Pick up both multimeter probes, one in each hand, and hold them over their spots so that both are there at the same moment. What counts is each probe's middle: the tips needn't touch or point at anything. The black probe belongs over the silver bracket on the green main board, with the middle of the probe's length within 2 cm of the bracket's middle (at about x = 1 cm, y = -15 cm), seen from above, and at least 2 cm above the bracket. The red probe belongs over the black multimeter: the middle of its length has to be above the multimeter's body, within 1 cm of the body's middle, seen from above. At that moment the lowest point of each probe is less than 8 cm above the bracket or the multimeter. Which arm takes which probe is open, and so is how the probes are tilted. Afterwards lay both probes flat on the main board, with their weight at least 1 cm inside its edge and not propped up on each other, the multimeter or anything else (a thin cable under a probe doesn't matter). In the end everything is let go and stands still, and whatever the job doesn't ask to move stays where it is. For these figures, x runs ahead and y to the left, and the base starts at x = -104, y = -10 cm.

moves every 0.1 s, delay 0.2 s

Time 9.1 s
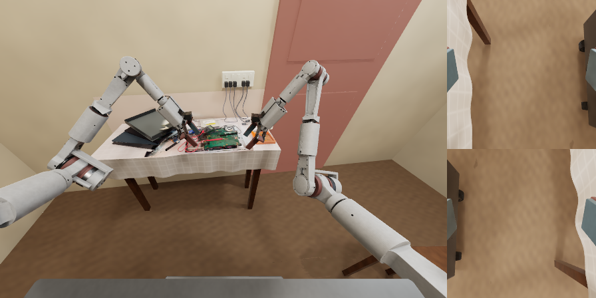C540 R521597374448585500500500600078e564596322 L474596377553585500501500400079e383581329 E500539

B519501500
B519501500
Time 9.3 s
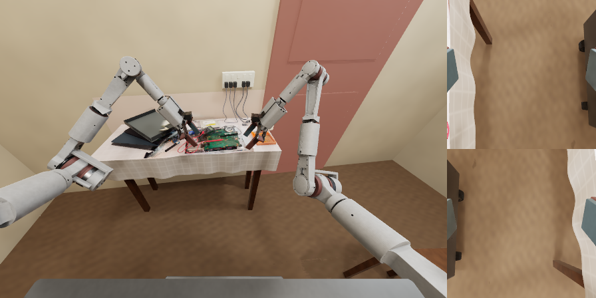C540 R521597374448585500500500600078e564596322 L474596377553585500501500400079e383581329 E500539

B519501500
B520501500
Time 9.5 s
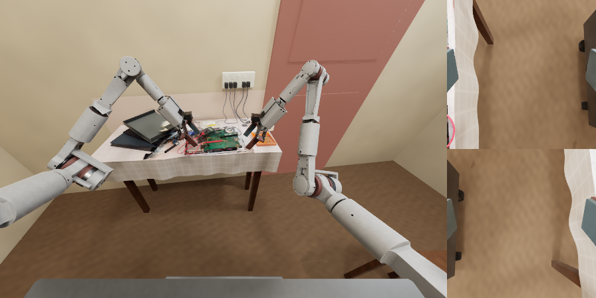C540 R521597374448585500500500600078e564596322 L474596377553585500501500400079e383581329 E500539

B520501500
B520501500
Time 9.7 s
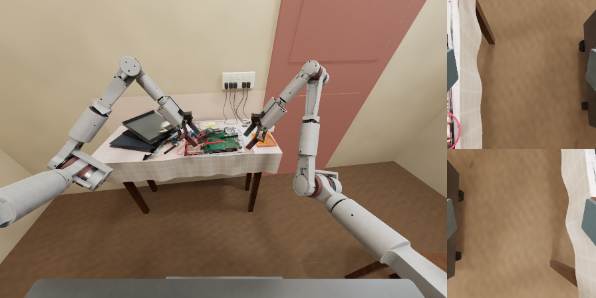C540 R521597374448585500500500600078e564596322 L474596377553585500501500400079e383581329 E500539

B520501500
B519502500
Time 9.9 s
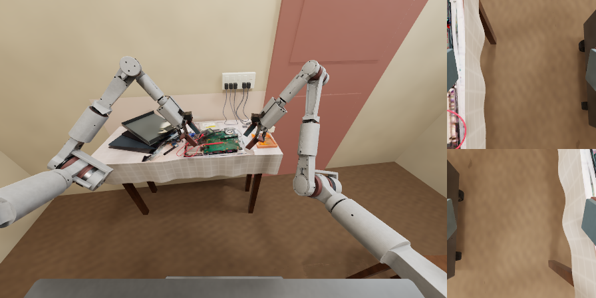C540 R521597374448585500500500600078e564596322 L474596377553585500501500400079e383581329 E500539

B519502500
B519502500
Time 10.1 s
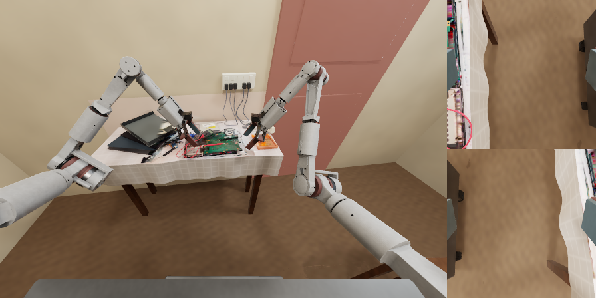C540 R521597374448585500500500600078e564596322 L474596377553585500501500400079e383581329 E500539

B519501500
B519501500
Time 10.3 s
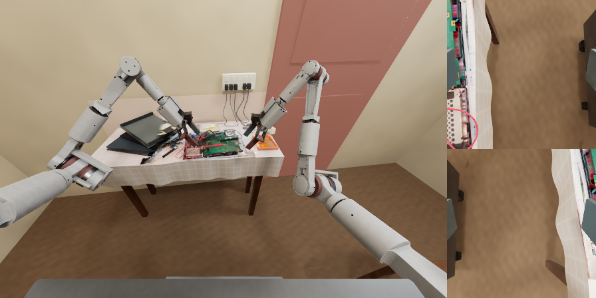C540 R521597374448585500500500600078e564596322 L474596377553585500501500400079e383581329 E500539

B519501500
B519501500
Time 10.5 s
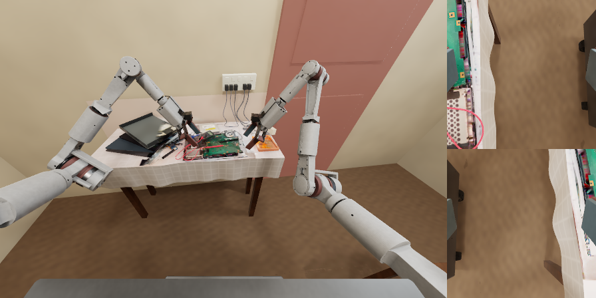C540 R521597374448585500500500600078e564596322 L474596377553585500501500400079e383581329 E500539

B519501500
B520501500
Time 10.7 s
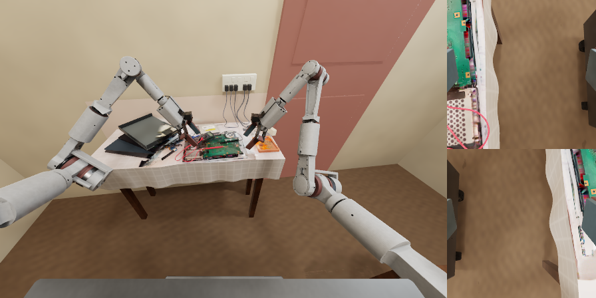C540 R521597374448585500500500600078e564596322 L474596377553585500501500400079e383581329 E500539

B520501500
B520502500
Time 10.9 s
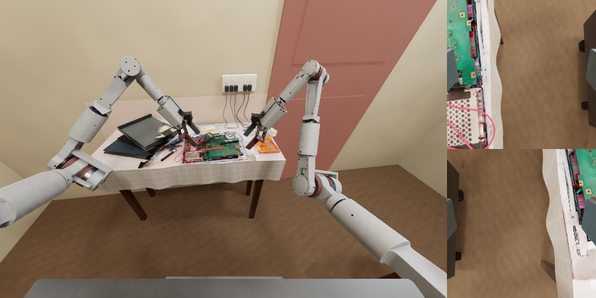C540 R521597374448585500500500600078e564596322 L474596377553585500501500400079e383581329 E500539

B519502500
B519502500
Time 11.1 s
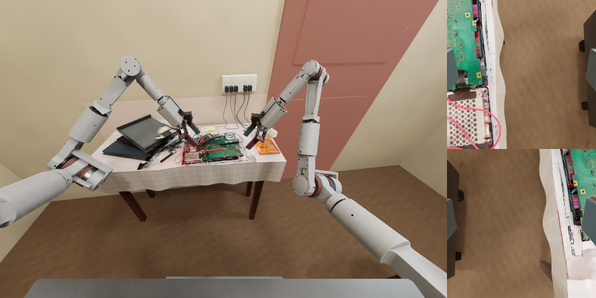C540 R521597374448585500500500600078e564596322 L474596377553585500501500400079e383581329 E500539

B519501500
B519501500
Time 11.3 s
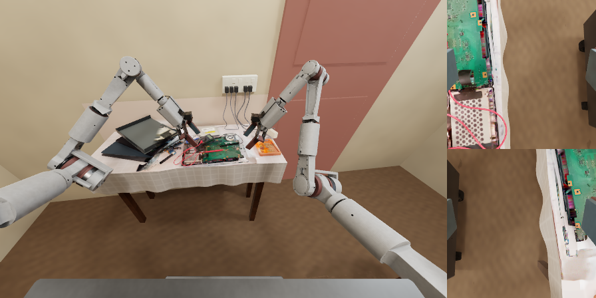C540 R521597374448585500500500600078e564596322 L474596377553585500501500400079e383581329 E500539

B520501500
B520501500
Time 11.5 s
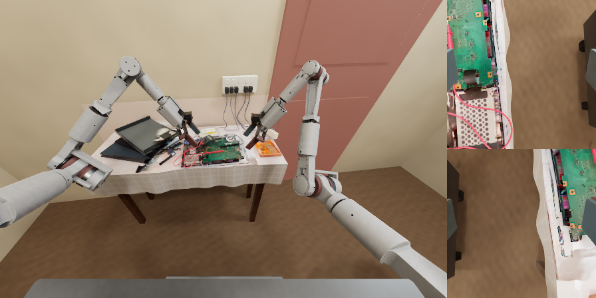C540 R521597374448585500500500600078e564596322 L474596377553585500501500400079e383581329 E500539

B519501500
B519501500
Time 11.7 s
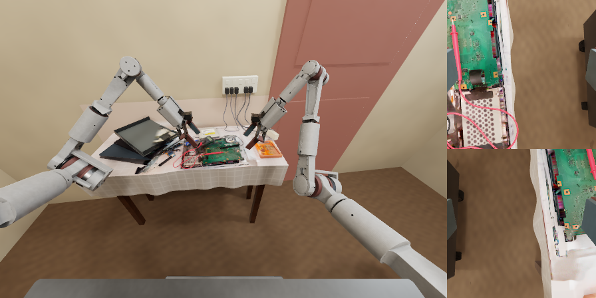C540 R521597374448585500500500600078e564596322 L474596377553585500501500400079e383581329 E500539

B519501500
B519502500
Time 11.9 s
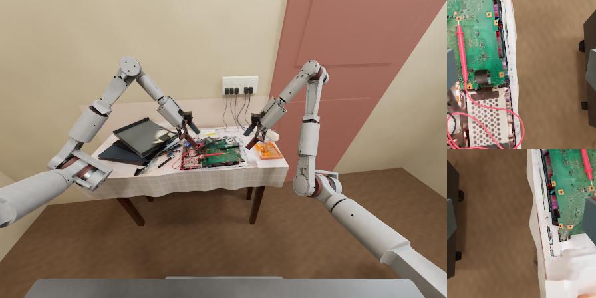C540 R521597374448585500500500600078e564596322 L474596377553585500501500400079e383581329 E500539

B519502500
B520502500
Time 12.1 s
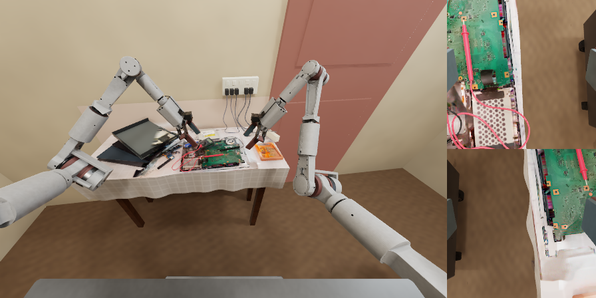C540 R521597374448585500500500600078e564596322 L474596377553585500501500400079e383581329 E500539

B519501500
B520501500
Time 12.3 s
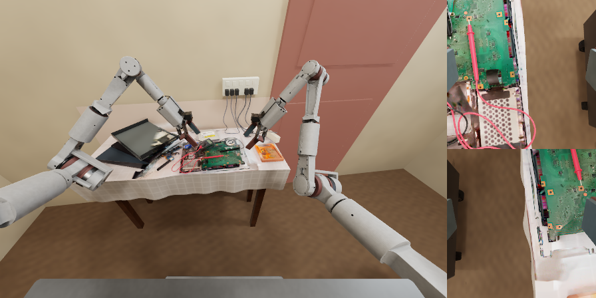C540 R521597374448585500500500600078e564596322 L474596377553585500501500400079e383581329 E500539

B519501500
B519501500
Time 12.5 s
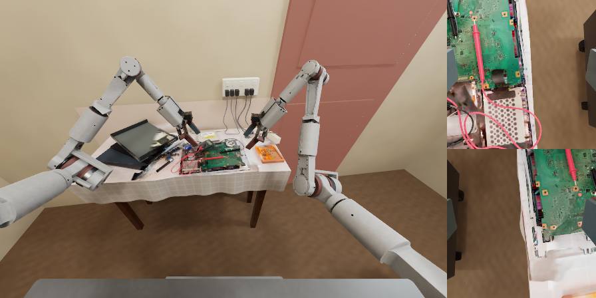C540 R521597374448585500500500600078e564596322 L474596377553585500501500400079e383581329 E500539

B519501500
B519501500
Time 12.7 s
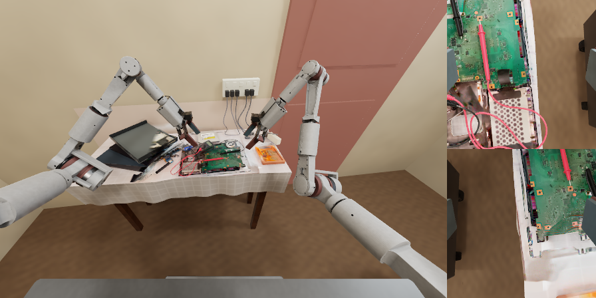C540 R521597374448585500500500600078e564596322 L474596377553585500501500400079e383581329 E500539

B520501500
B520502500
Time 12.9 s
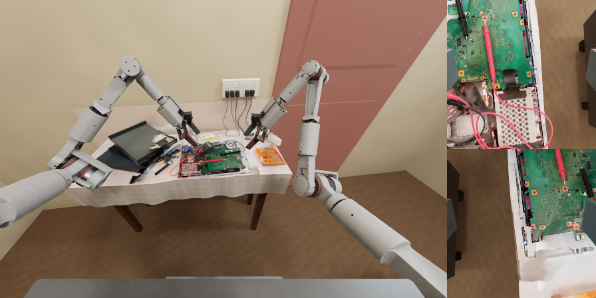C540 R521597374448585500500500600078e564596322 L474596377553585500501500400079e383581329 E500539

B520502500
B519502500
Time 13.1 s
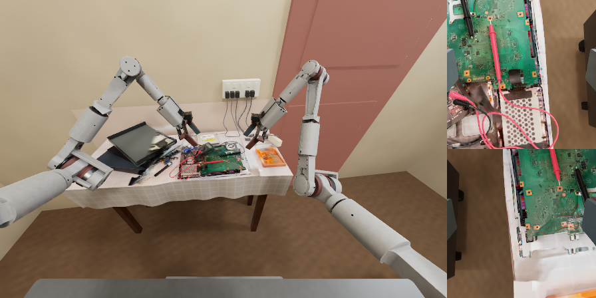C540 R521597374448585500500500600078e564596322 L474596377553585500501500400079e383581329 E500539

B519501500
B519501500
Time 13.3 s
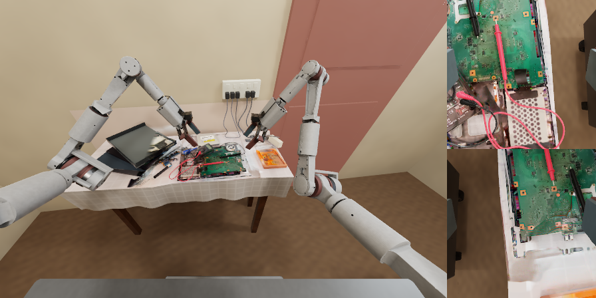C540 R521597374448585500500500600078e564596322 L474596377553585500501500400079e383581329 E500539

B519501500
B519501500
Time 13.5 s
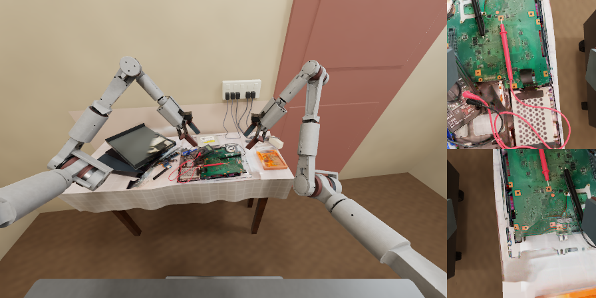C540 R521597374448585500500500600078e564596322 L474596377553585500501500400079e383581329 E500539

B519501500
B519501500
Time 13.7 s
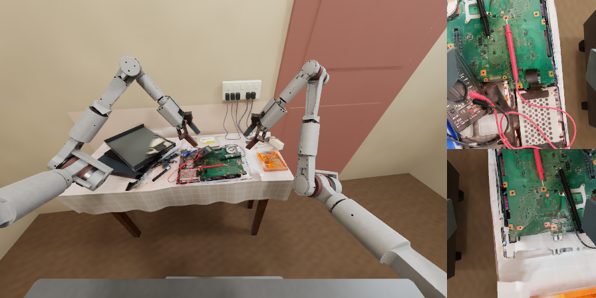C540 R521597374448585500500500600078e564596322 L474596377553585500501500400079e383581329 E500539

B520501500
B520502500
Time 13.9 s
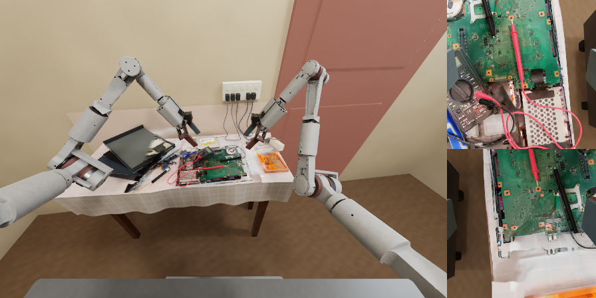C540 R521597374448585500500500600078e564596322 L474596377553585500501500400079e383581329 E500539

B520502500
B520502500
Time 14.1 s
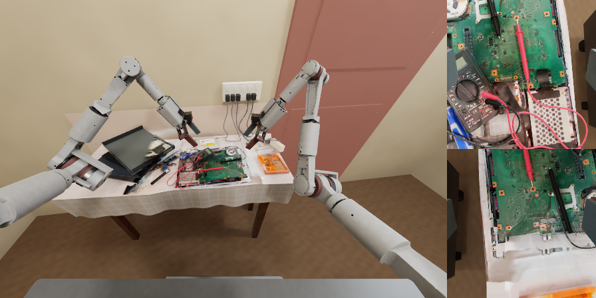C540 R521597374448585500500500600078e564596322 L474596377553585500501500400079e383581329 E500539

B519501500
B519501500
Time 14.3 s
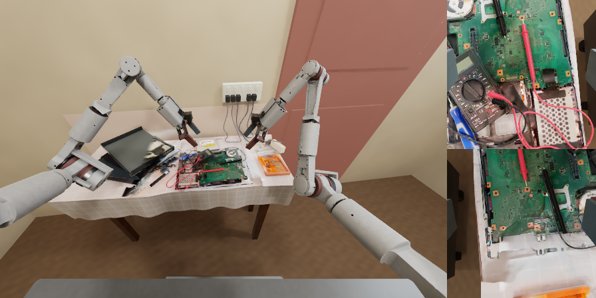C540 R521597374448585500500500600078e564596322 L474596377553585500501500400079e383581329 E500539

B519501500
B519501500
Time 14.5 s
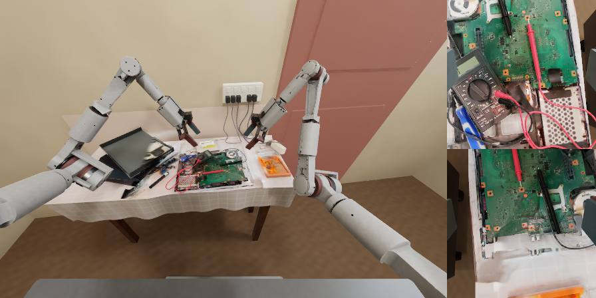C540 R521597374448585500500500600078e564596322 L474596377553585500501500400079e383581329 E500539

B519501500
B519501500
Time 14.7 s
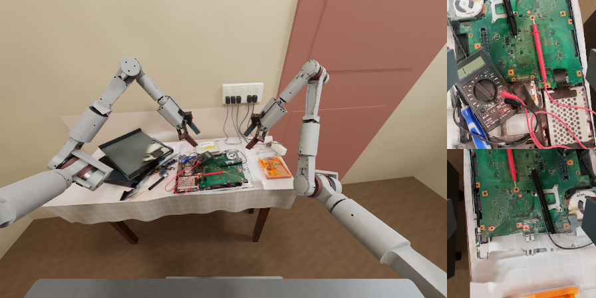C540 R521597374448585500500500600078e564596322 L474596377553585500501500400079e383581329 E500539

B519501500
B519502500
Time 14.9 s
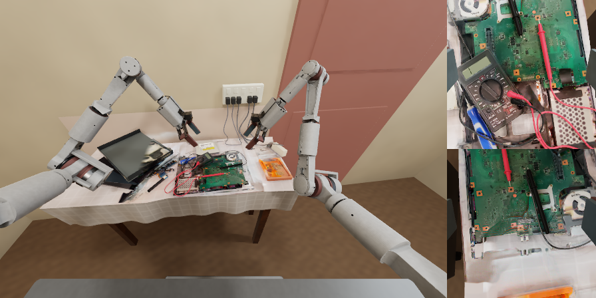C540 R521597374448585500500500600078e564596322 L474596377553585500501500400079e383581329 E500539

B520502500
B515502500
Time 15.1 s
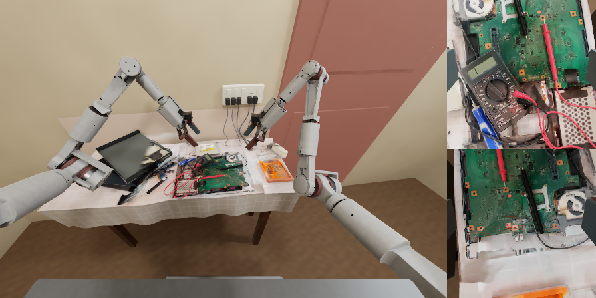C540 R521597374448585500500500600078e564596322 L474596377553585500501500400079e383581329 E500539

B510501500
hold
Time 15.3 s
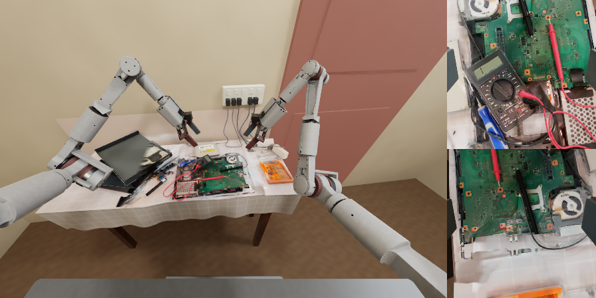C540 R521597374448585500500500600078e564596321 L474596377553585500501500400079e383581329 E500539

hold
hold
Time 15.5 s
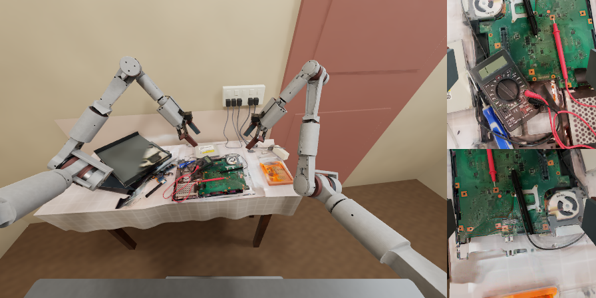C540 R521597374448585500500500600078e564596322 L474596377553585500501500400079e383581329 E500539

hold
R497504500500499499460 L503503497500499500460
